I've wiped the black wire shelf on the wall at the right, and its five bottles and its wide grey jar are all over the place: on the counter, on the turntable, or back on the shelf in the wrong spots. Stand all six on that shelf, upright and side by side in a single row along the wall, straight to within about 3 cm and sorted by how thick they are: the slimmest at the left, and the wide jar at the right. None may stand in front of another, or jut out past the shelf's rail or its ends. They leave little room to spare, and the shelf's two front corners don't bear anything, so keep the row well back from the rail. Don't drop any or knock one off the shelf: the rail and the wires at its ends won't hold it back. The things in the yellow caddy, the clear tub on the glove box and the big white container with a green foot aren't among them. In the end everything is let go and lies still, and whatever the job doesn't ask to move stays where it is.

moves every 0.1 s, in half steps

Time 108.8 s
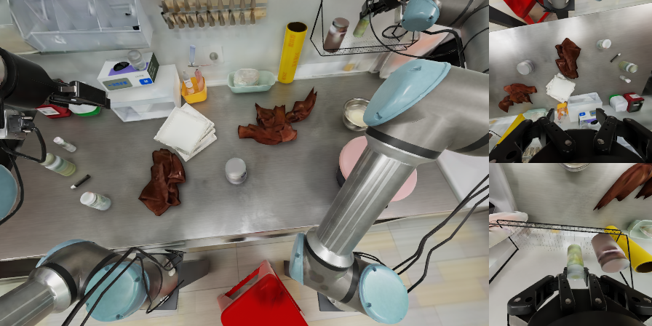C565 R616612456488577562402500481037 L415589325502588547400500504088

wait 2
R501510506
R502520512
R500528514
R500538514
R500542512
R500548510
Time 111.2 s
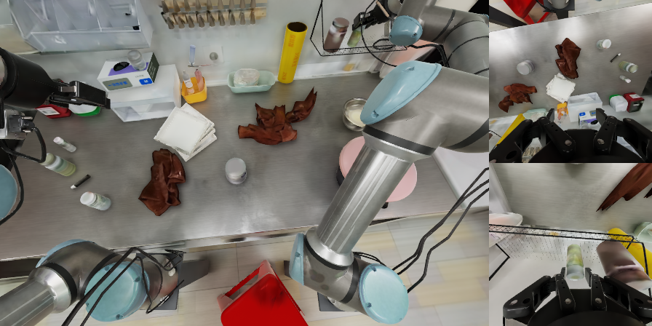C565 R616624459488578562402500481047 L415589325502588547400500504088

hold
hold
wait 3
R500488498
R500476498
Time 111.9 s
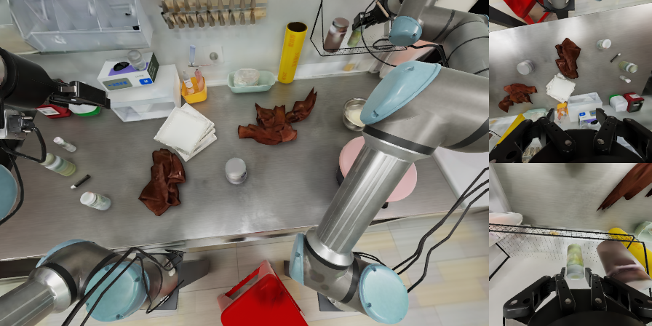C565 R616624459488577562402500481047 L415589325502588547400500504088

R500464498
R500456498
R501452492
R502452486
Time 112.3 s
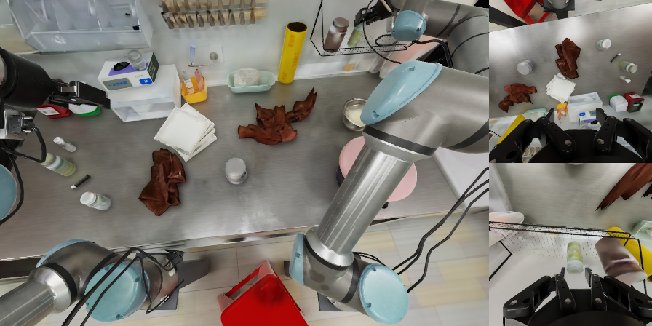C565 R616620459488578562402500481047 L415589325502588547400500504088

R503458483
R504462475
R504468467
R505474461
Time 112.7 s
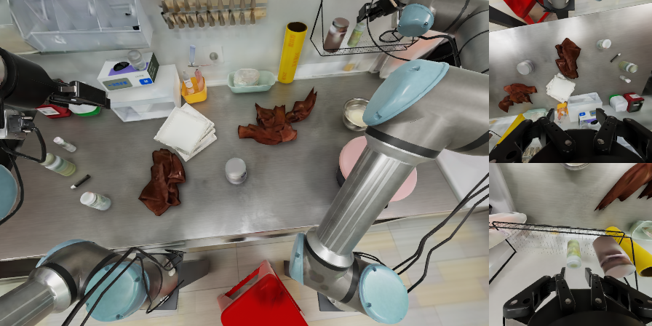C565 R617616456488577562402500481047 L415589325502588547400500504088

R505478459
R505480461
R505482461
R506486462
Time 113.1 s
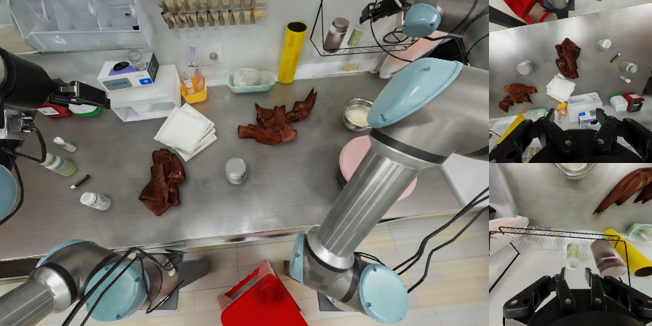C565 R617614452488578562402500481047 L415589325502588547400500504088

R504488465
R505490469
R503492471
R504492475
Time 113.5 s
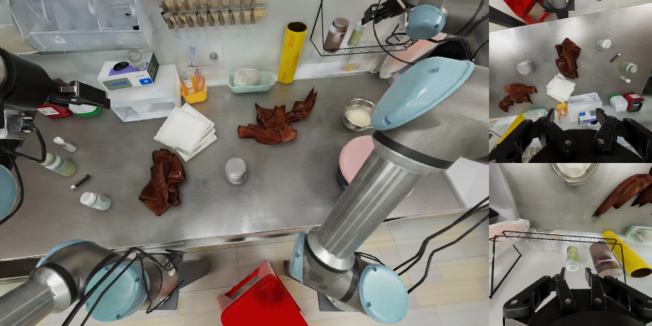C565 R618613448488578562402500481047 L415589325502588547400500504088

R504492477
R503492479
R503494479
R503494481
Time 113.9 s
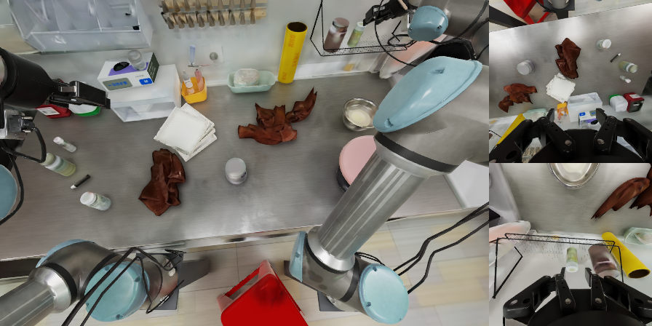C565 R618612445488578562402500481047 L415589325502588547400500504088

R503494483
R504494485
R502494487
R502494487
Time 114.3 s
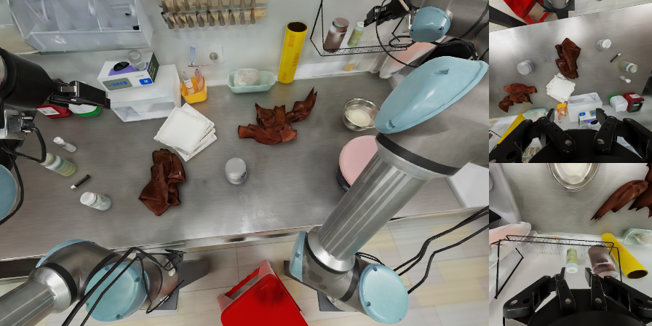C565 R618612444488578562402500481047 L415589325502588547400500504088

R502494487
R502496489
R502496489500500500540
R503496491500500500540
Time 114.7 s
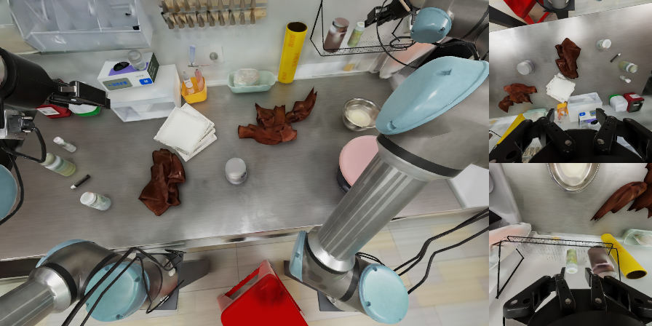C565 R618612442488578562402500481047 L415589325502588547400500504088

R503496491500500500540
R502494489500500500540
R502494489500500500528
R500494490500500500514
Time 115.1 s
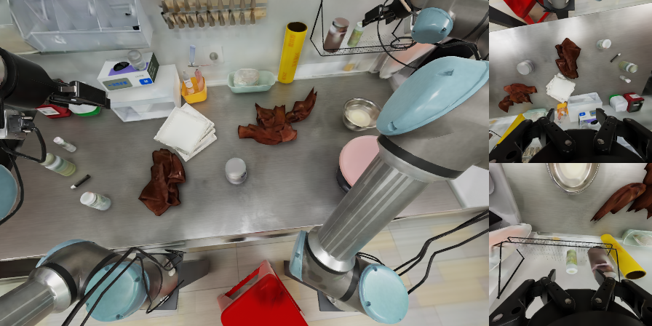C565 R618612442488578562402500481087 L415589325502588547400500504088

R500496490
R500496490
R501496492
R501496494
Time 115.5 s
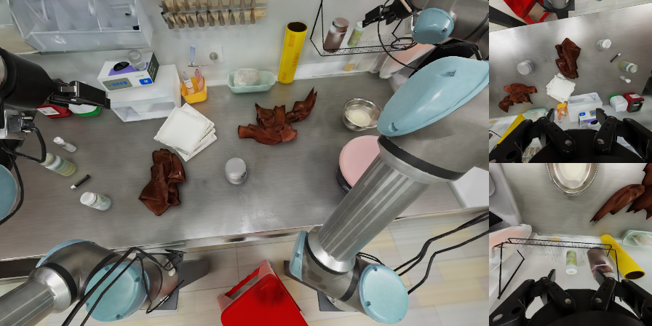C565 R618611441488578562402500481087 L415589325502588547400500504088

R501496496
R502496498
R502496498
hold
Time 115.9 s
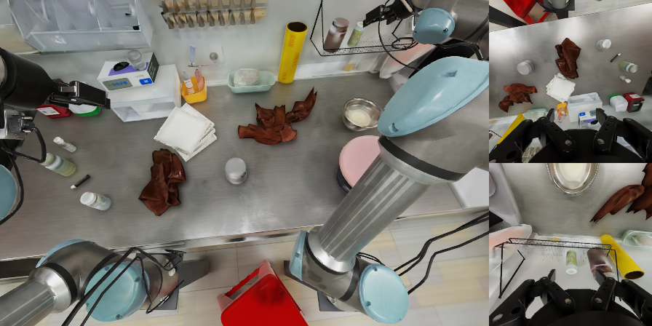C565 R618611440488578562402500481087 L415589325502588547400500504088

hold
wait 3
R489506498500498500500
R458516493500490500500
R409532479498480500500
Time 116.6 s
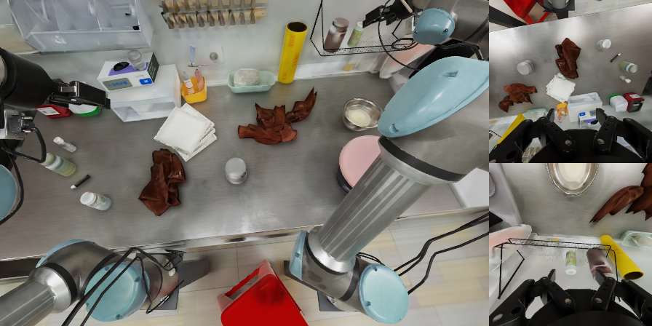C565 R617612440487578562402500480087 L415589325502588547400500504088

R350550463498468498500
R288570437498456498500
R237588407498444498500
R283572419498454498500
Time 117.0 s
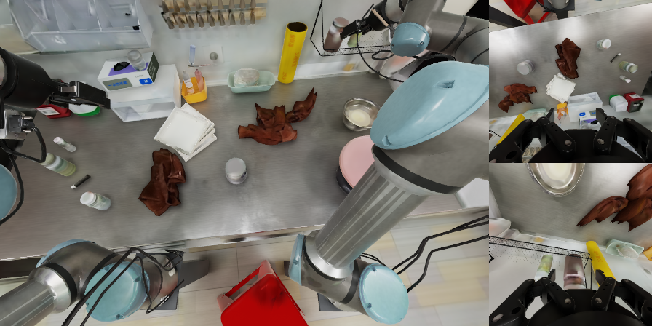C565 R595619433478579558407500464087 L415589325502588547400500504088

R254584390498448498500
R319562413498460498500
R280578377498450498500
R333560403500462500500
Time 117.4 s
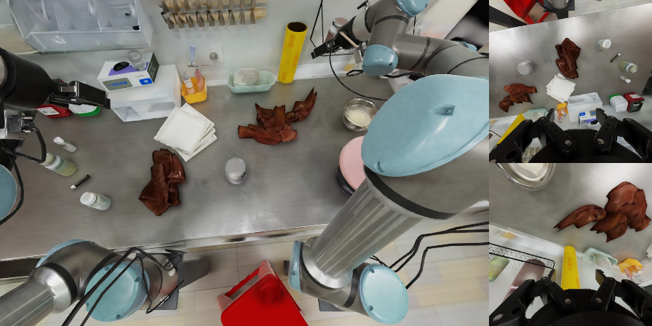C565 R569628421468579552415500447087 L415589325502588547400500504088

R287580356500450500500
R336560386500462500500
R293580334500450500500
R344560368500462500500
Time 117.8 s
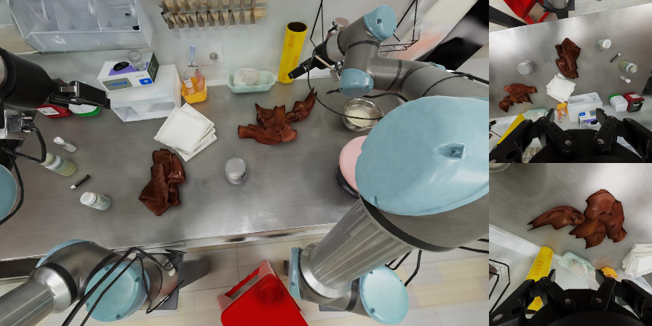C565 R546637406459579545426500432087 L415589325502588547400500504088

R306578316500450502500
R353560355502460502500
R325576305502450502500
R369558348502462502500
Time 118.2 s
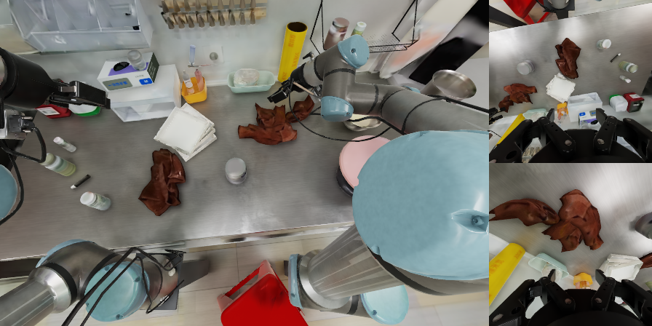C565 R526645386451579536440500420087 L415589325502588547400500504088

R348572299502452502500
R339580260503446504500
R370566299502456502500
R373570276503452504500
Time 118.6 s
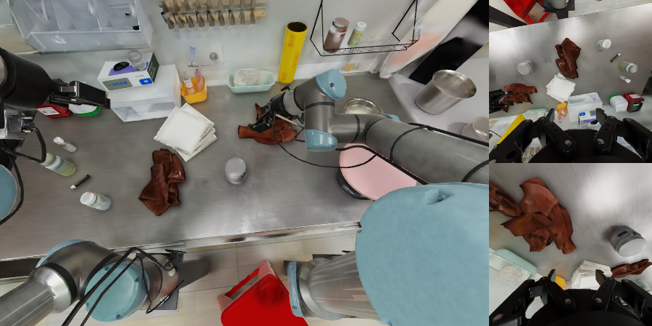C565 R508654361444578526458500409087 L415589325502588547400500504088

R384568272503454504500
R412552320501464504500
R423548322501466504500
R439542344501470504500
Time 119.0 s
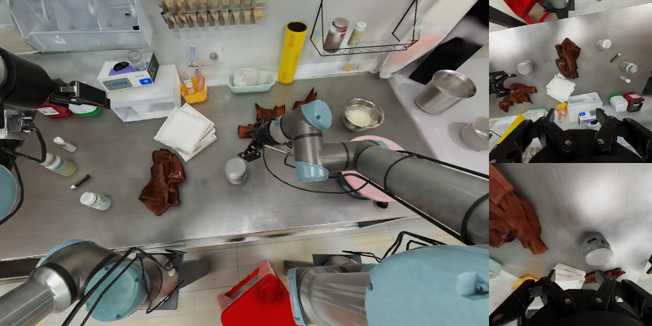C565 R497661337439577517473500404087 L415589325502588547400500504088

R452534372500476502500
R468524410502482502500
R480514445502490502500
R489506471
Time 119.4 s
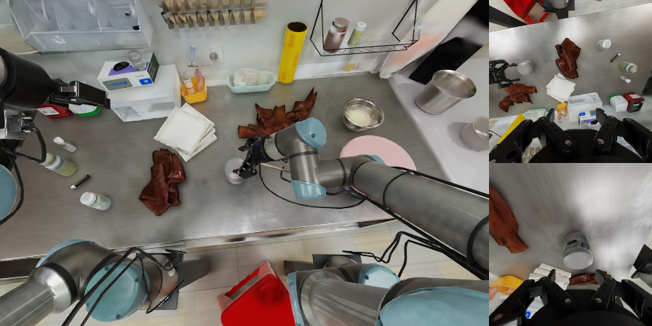C565 R492664325437577512481500402087 L415589325502588547400500504088

R494502487
R497500494
hold
hold
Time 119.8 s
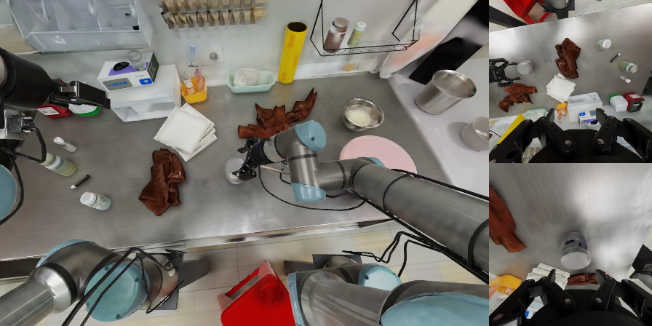C565 R492664324437576512482501402087 L415589325502588547400500504088

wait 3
R492510501
R484518501
R484520501
R486528500
R488534500
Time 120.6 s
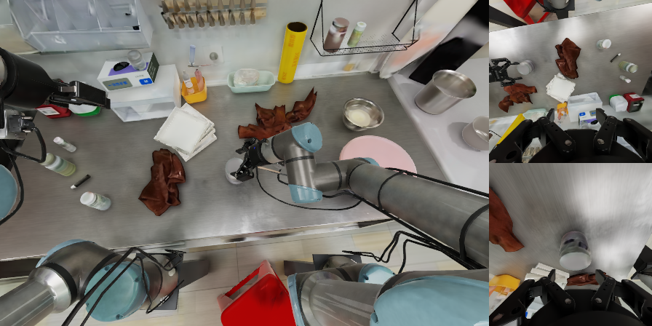C565 R490666324436576512482501402087 L415589325502588547400500504088

R492534499
R494540501
R496544501
R498540500
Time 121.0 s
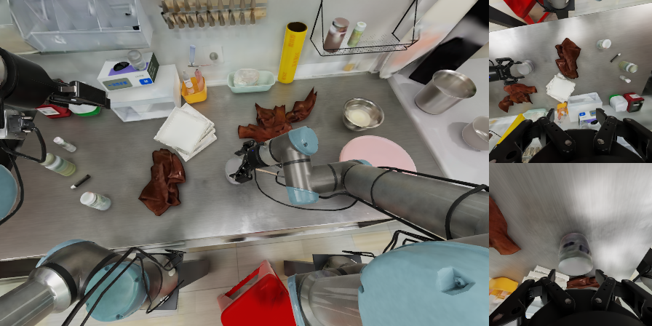C565 R489671324436576512482501402087 L415589325502588547400500504088

R500536500
R500530500
R502524500
R502518500
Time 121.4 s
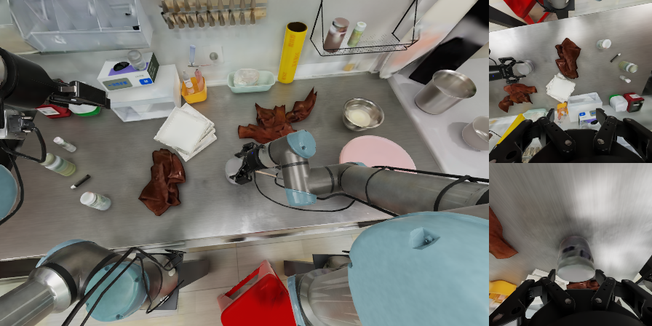C565 R489674324436576512482501402087 L415589325502588547400500504088

R502512500498500498494
R502510500498500498494
R502506500498500498460
R500504500498500500460
